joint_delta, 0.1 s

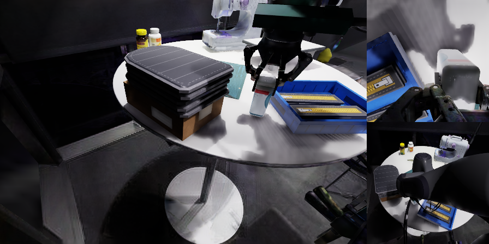R joints 10 11 4 -132 4 140 69, 506 126 72, -2 0 -100, 84 55 -1, 40. Camera 289 508 273, 64 -44 -63, -54 -84 4

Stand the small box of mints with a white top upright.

R503497498488491516522460
